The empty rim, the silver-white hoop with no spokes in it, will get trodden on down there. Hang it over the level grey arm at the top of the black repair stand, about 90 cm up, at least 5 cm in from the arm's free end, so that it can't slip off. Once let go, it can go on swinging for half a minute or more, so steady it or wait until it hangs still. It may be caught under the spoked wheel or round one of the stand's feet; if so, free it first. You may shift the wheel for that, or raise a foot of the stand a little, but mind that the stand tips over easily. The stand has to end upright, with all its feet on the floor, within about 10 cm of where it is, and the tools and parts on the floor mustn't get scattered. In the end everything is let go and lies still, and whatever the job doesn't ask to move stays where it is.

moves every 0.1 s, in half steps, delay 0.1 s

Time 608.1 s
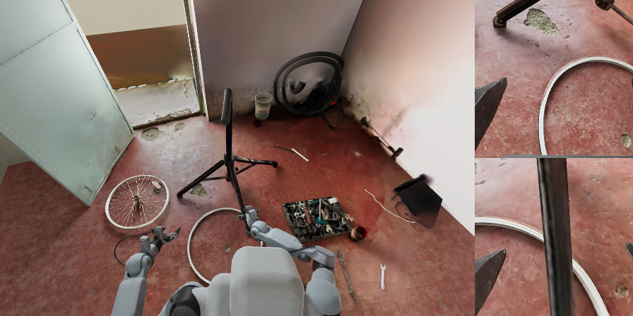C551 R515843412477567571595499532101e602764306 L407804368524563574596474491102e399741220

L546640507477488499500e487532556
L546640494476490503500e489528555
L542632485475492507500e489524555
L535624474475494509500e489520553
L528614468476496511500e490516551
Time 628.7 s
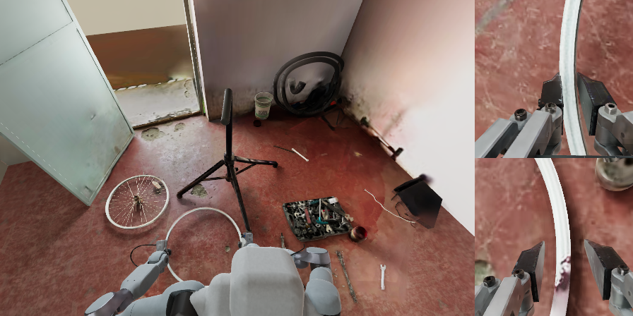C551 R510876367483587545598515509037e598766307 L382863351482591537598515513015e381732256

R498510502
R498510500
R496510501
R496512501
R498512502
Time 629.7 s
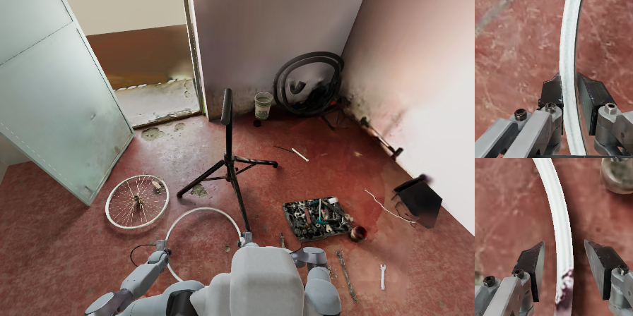C551 R509879369483587546599515509037e595767307 L382863351482591537598515513015e381732256

R500504498
R500502498
hold
hold
R500502498498500500464
R500502498498500500464
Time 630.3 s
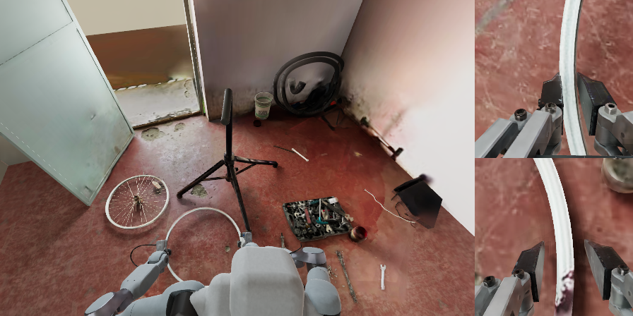C551 R509880369483587545598515509037e594767307 L382863351482591537598515513015e381732256

R500500500500500502476
R504500501500500500488
R502500502500500500488
R502500502500500500488
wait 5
R502490502 L500490500
R500480502502500500490 L500482500502500500490
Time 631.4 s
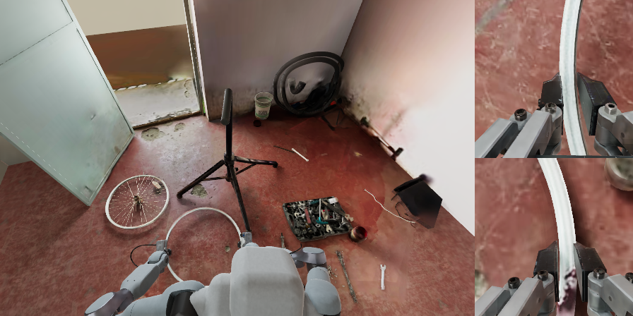C551 R508881369482588545598515510014e595767307 L382862351482591537598514513015e381731256

R499456504508500500490 L498462500506500501490
R497436507512500499490 L498448500510500500490
R501424512514500499490 L502442500512500499490
R504418518516500499490 L504442499514500499490
R509416523518498498490 L510446500516500499490
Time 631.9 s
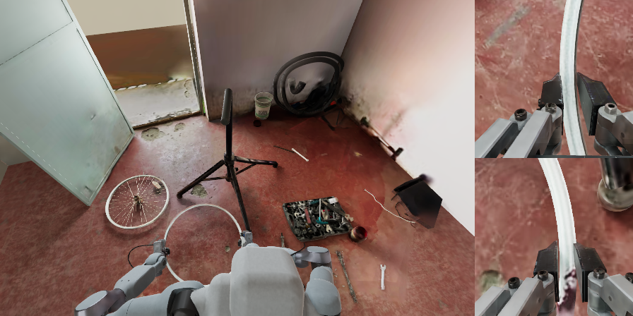C551 R509868370483584551598514511014e600764308 L382851352483588545598512515014e377720257

R512414526520498496490 L513450501516498499490
R514412530522498495490 L516452501518498496490
R514408530522496497490 L517452503520498496490
R510434520516498499490 L512470499514498497490
R507458513510500498490 L507486496506498499490
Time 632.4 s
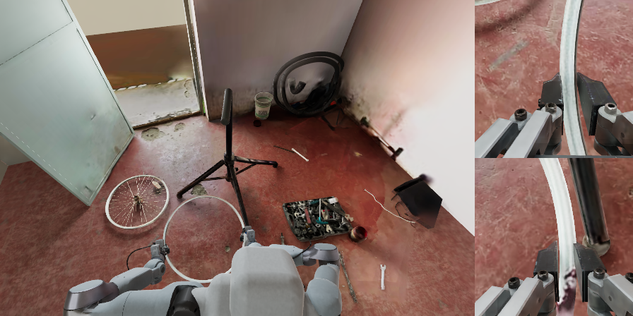C551 R512847377484575565598508515014e607758309 L386838354484579559598506518014e375704264

R504468509508500498490 L505490497504498499490
R503466514508498500490 L506488499506498499490
R503466514508498500490 L504490497506498499490
R502466512508498498490 L504490497506498499490
R500472510508500498490 L502492498
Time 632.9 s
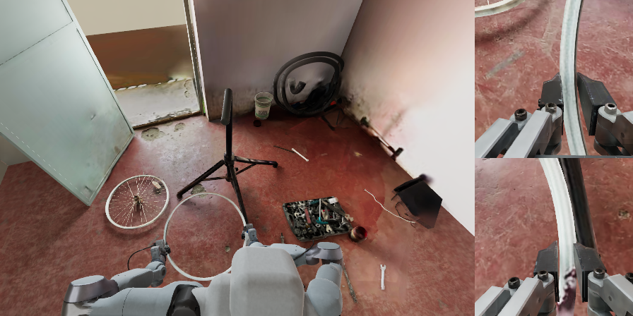C551 R514839379484571569598506517014e610756310 L388834355485575564598504519014e375701267

R502472510508500498490 L504492497504498499490
R502470510508498500490 L504490497506498499490
R502466512508498500490 L504490499506498499490
R502466510508500498490 L504490499506498499490
R502466512508500498490 L504488499506498499490
